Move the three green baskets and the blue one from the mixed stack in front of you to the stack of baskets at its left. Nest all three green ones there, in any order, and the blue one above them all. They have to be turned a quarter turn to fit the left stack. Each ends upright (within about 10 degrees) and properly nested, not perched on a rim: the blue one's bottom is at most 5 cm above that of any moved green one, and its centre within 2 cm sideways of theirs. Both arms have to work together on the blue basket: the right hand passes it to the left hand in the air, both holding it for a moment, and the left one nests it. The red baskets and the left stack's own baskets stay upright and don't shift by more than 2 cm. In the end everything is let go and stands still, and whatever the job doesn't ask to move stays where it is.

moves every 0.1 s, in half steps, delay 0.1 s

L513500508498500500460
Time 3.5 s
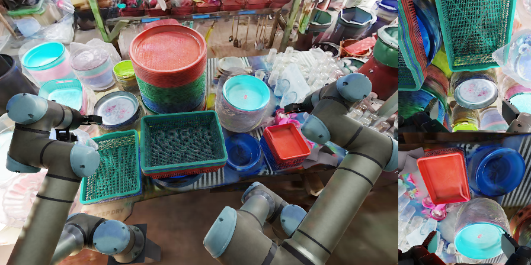C555 R597667388498588548400500495088 L390664374494586550400499490087

L524500515498500500460
L554498534483500492460
L571496544472500486471
L597496560451500477486
L606498565443498474493
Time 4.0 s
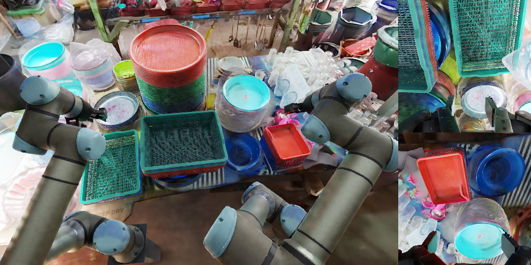C555 R597667388498588548400500495088 L400663380500592539401504490043

L604498565445498476500
L593498557456498480500
L565498541475500488500
L546498531487500494500
L520498513
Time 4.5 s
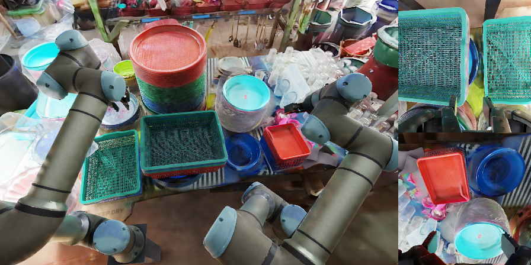C555 R597667388498588548400500495088 L420663392515599506402515486039

L511498506
hold
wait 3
L502510502
L501520504
L503546506
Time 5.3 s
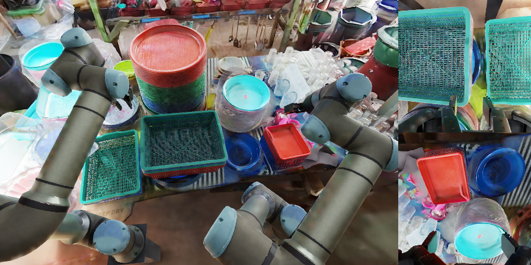C555 R597667388498588548400500495088 L422664394515599504402515486039

L507564511
L508590515
L510604518
L510616518500500498500
L512616516
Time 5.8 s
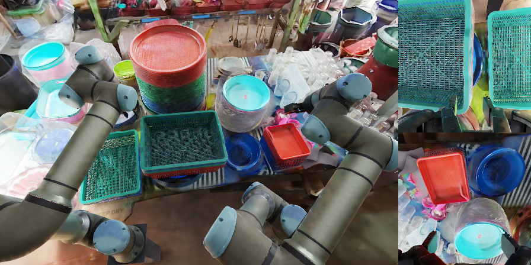C555 R597667388498588548400500495088 L424682397515599505402515486039

L512604512
L511592508
L510566503
L508550501
L506532501
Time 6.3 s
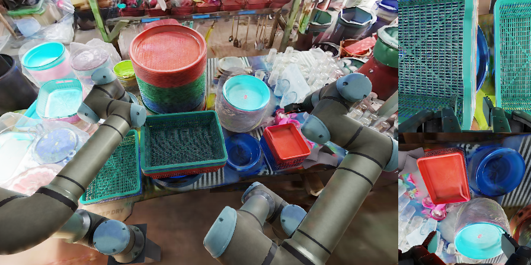C555 R597667388498588548400500495088 L426702399516599505402516486039

L504526501
L502516500498500500460
L500510500498500500460
L500506500500500500462
L498502502500500500478
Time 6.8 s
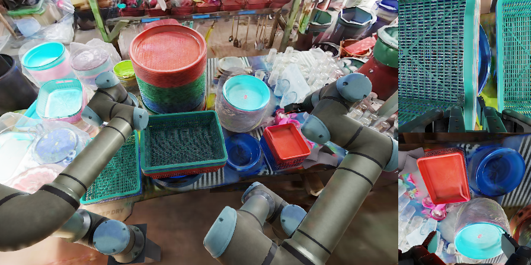C555 R597667388498588548400500495088 L427707399516599504402516486016

L498502500500500500490
L498500500500500500490
L500494500500500500490
L500488500
L502470500
L502456500
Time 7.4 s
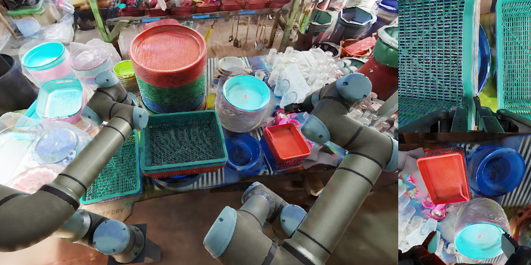C555 R597667388498588548400500495088 L427705399516599504402516486010

L504448501
L504450501
L502460500
L502470500
L500486500
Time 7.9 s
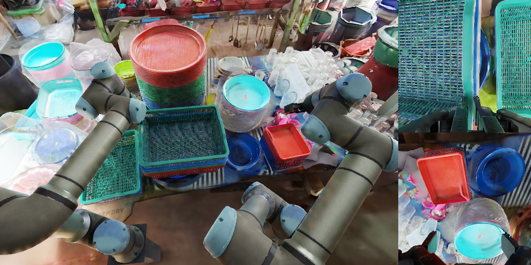C555 R597667388498588548400500495088 L428696399516599504402517486010

L500494500
hold
hold
L502484498
L502470498
L505436497
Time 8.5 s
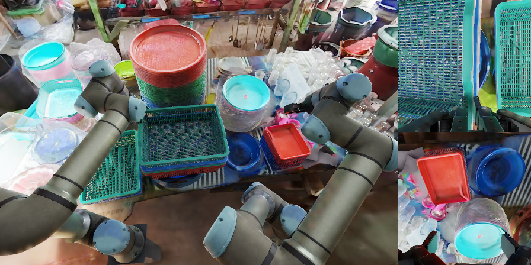C555 R597667388498588548400500495088 L428693399516599504402517486010

L505414495
L489388480
L470380466
L427414443
L399454429
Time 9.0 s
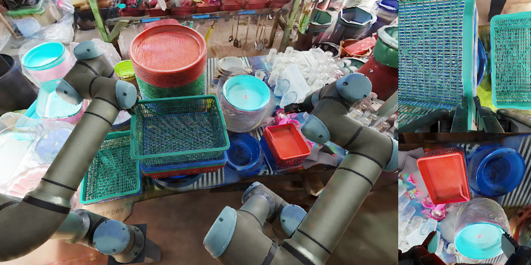C555 R597667388498588548400500495088 L425672394516599504402516486010

L374490422
L373496426500496500490
L373502424500484500490
L378504418500472498490
L386506407501460496490
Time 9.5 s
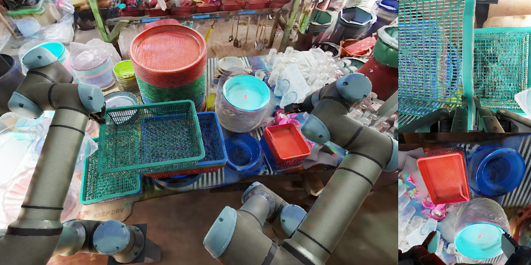C555 R597667388498588548400500495088 L397668377516599506403517480010

L393508400501454496490
L400510391501444496490
L404512390499440496490
L414514393499434494490
L423514400501432494490
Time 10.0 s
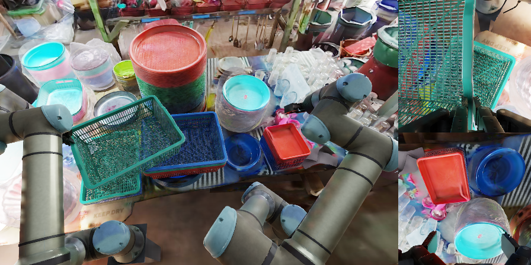C555 R597667388498588548400500495088 L373671353515598512420519443010

R489502505500500500460 L438514409501430496490
R477502509500500500460 L447514416501432496490
R449506519496498501460 L462514426501432496490
R430510525491498505469 L469514433501432494490
R404512535481494509484 L485530445501432494490
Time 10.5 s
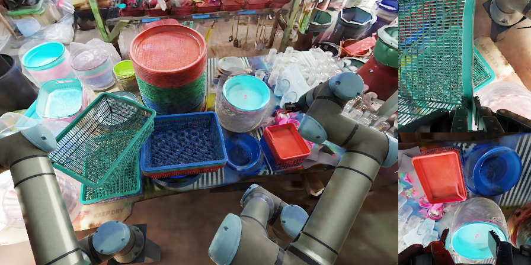C555 R591667390497588547400500495052 L360674333510598520463522410010

R394512538474492511493 L494546453501432494490
R385512541468488514500 L517586466501436496490
R385512541466488513500 L530612474501440496490
R385512541466488515500 L534636489500458498490
R383514540466490515500 L525640495500472498490
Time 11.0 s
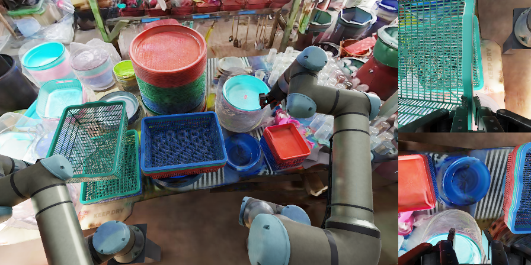C555 R566670399485596525401488489040 L362691324502597524512523404010

R384514538468490516500 L516642502500490500490
R383512540468490514500 L510642503
R396510536476492511500 L508622503
R408510534483494508500 L506606503
R436508523494498503500 L506588503
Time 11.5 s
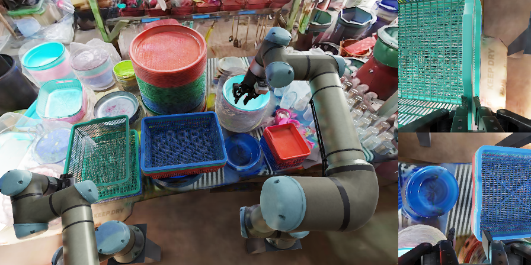C555 R541673408474597501404474486040 L365722325500597524520523405010

R455506516 L504586503
R481502507 L504584503
R492500503 L504586503
L506584501
L506580501
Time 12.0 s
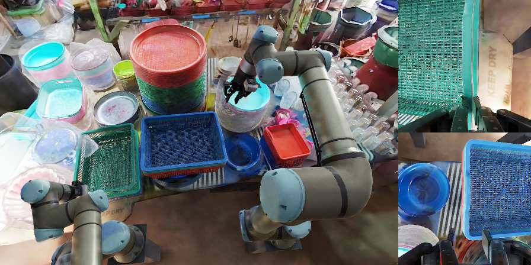C555 R533674410473596498405473486040 L366742325500597524520523405010

L504560501
L502544500
L502528500
L502526500
L500516500
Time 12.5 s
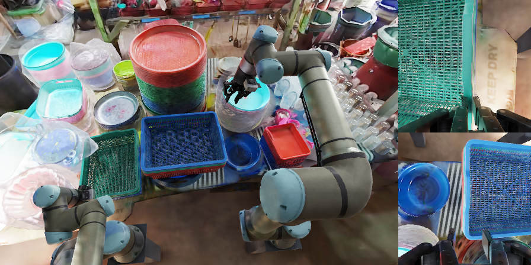C555 R533674410473596499405473486040 L367754325500597524520523405010

L500508500
hold
hold
hold
R498510502 L500502500500500500530
R495520503 L500504500500500500530
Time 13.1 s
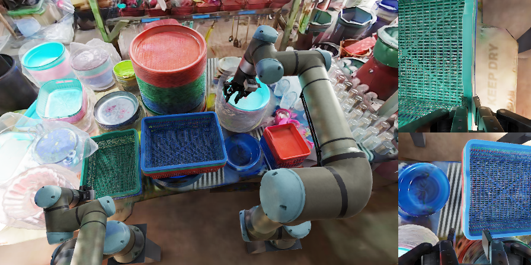C555 R533674410473596499405473486040 L367755325500597524520523405010

R487546504 L500504500500500500530
R483564508 L500502500500500500518
R475588509 L501486496500500500505
R472602510498500502500 L501472494
R468612510 L503434494
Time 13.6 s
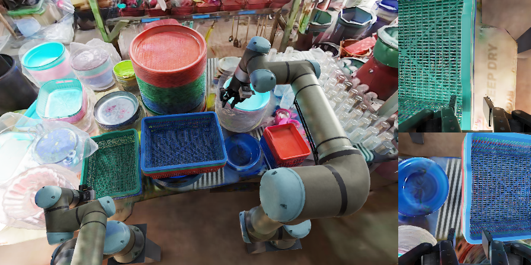C555 R529687412473596499405473486040 L367755325500597524520523405040

R468612510 L505410497500502500500
R471600504 L515380522500518500500
R476588499 L526372548500536502500
R482564498 L535380569499556504500
R486548496 L536398574499566504500
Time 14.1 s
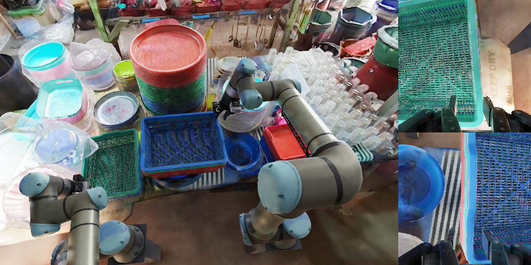C555 R523709414473596498405473486040 L370732330503597523506523403039

R492532497 L534412575499572504500
R494526497 L534414577501572504500
R496516499498500500460 L534416575501572506500
R498510498498500500460 L536418576499572506500
R500504498500500500461 L534418575499572506500
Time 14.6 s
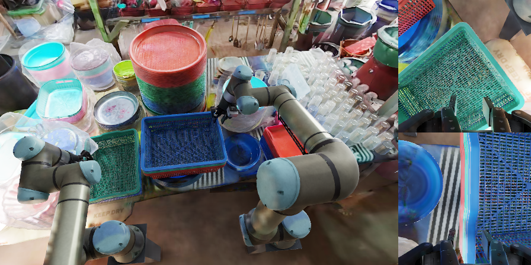C555 R521716414473596498405473486032 L378711347511598519452522415039

R500502498500500500477 L534418577499572504500
R500502498500500500490 L534418575499572504500
R500502498500500500490 L534418575499572504500
R500494498500500500490 L535412580499572506500
R500488498 L538406586499570504500
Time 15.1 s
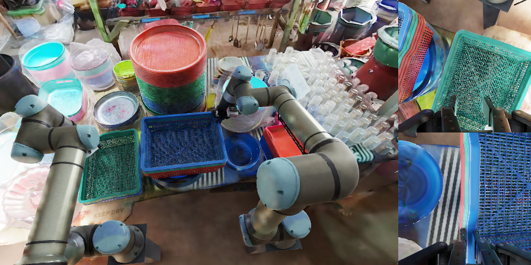C555 R521716414473596498405473486011 L386692364516598510412519456039

R502470498 L537412582499552504500
R504456501 L532420575500534502500
R504446503 L523444554500514502500
R504448503 L517460539500506500500
R504460503 L508482515
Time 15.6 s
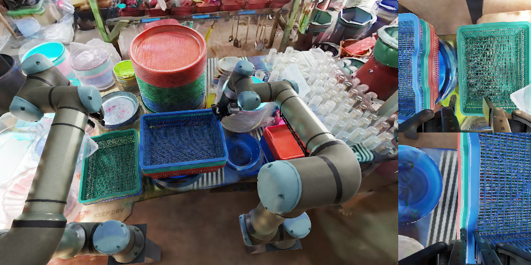C555 R522708413473596498405473486011 L393674381516599504402516486039

R504472501 L503490506
R502486500
R502492500
R502496502
hold
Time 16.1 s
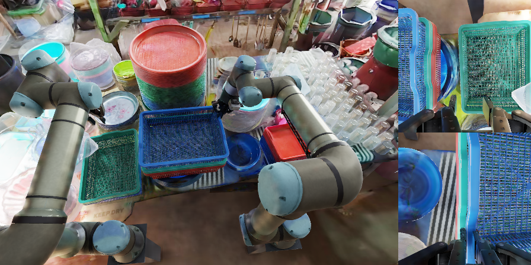C555 R522704413473596498405473486011 L394673382516599504402516486039

hold
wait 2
R500484500
R500470498
R503434494
R507408493
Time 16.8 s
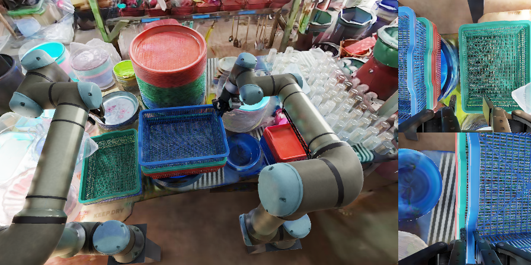C555 R522700413473596498405473486011 L394673382516599504402517486039

R547400493
R584412492
R626448493
R640476495
R654496497498500498490
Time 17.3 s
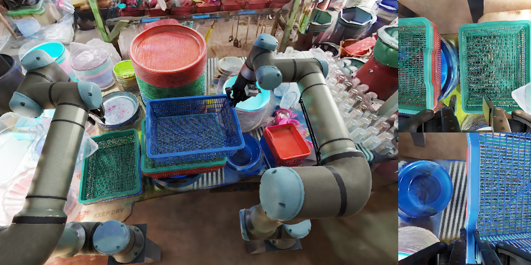C555 R539682412473596498405473486011 L394673382516599504402517486039

R652496495
R652496495499500496490
R652494497
R654496497501500496490 L508500503
R654494497 L513500506
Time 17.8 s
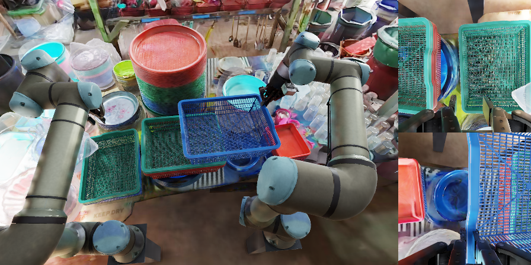C555 R574681411475597497404475486011 L394673382516599504402517486039

R652496497499500496490 L530498514
R652496497 L542496520
R652496497499500496490 L561494529
R654496497 L570494534
R636498497 L578494537
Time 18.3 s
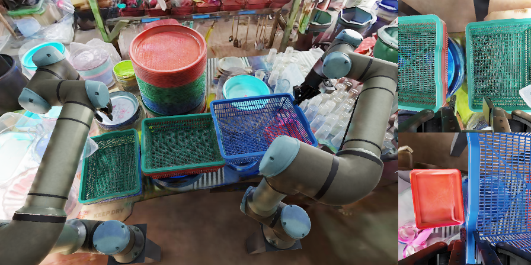C555 R610679410477597497404477486011 L403672386516599504402517486039

R620500497 L576496535
R583500497 L567496530
R559500500 L557496526
R524502499 L540498520
R510502499 L528498514
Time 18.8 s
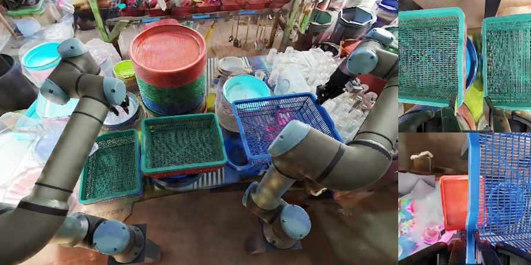C555 R631679410478597497404478486011 L418670393516599504402517486039

L513500508
L506500503
hold
hold
L502516502
L505528505
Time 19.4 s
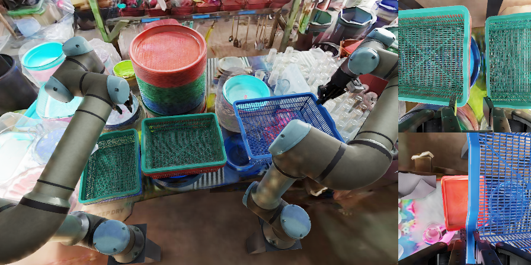C555 R632679410478597497404478486011 L420670394516599504402517486039

L509560509
L512582514
L516614518
L517626521
L518626515
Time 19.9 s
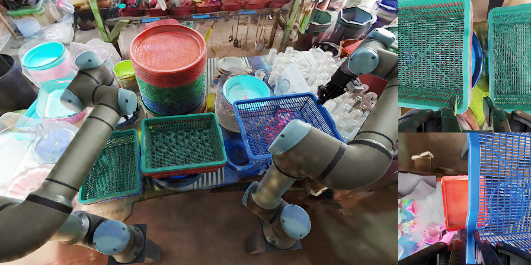C555 R632679410478597497404478486011 L423687397516599504402517486039

L519618511
L515590506
L512570504
L506542501
L504534501
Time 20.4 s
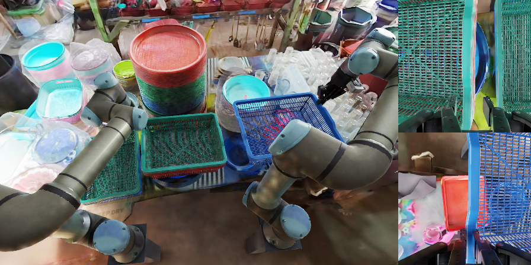C555 R632679410478597497404478486011 L426709399516599504402517486039

L502518500500502502460
L502512500500502502460
L502506498500500500461
L500506498500500500478
L500504498498500500490
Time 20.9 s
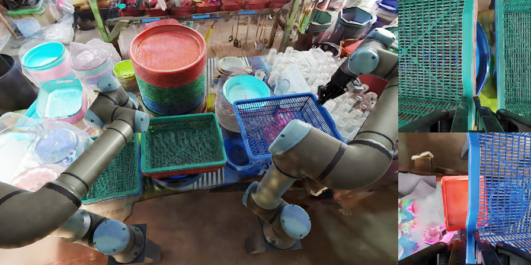C555 R632679410478597497404477486011 L427712399516599505402516487010

L500504498498500500490
L500498498498500500490
L500490498
L502472498
L502458498
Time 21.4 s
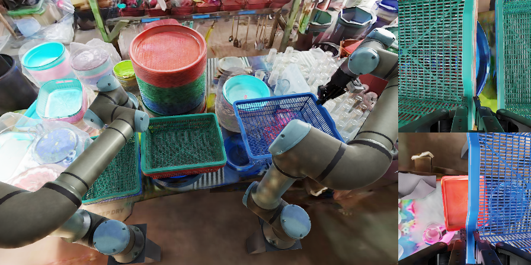C555 R632679410478597497404477486011 L427711399516599504402516486010

L504450499
L504450499
L504462501
L502474500
L502488500
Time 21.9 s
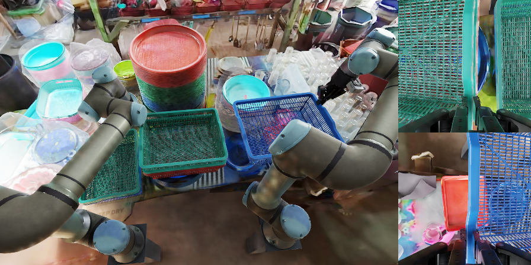C555 R632679410478597497404477486011 L427701399516599504402516486010

L502492500
hold
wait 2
L502484498
L502470498
L505434497
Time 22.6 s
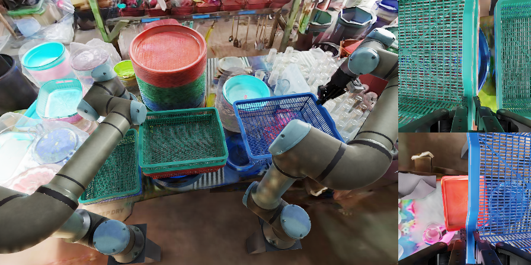C555 R632679410478597497404477486011 L427698399516599504402516486010

L507410495
L485386476
L461384460
L418420438
L391460428
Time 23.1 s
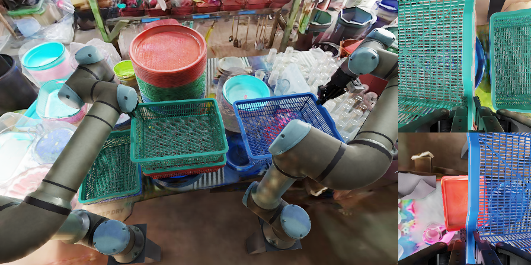C555 R632679410478597497404477486011 L423676394516599504402516487010

L370494419500496500490
L368500421500490500490
L372506416500476498490
L380508406500466498490
L392510394501454496490
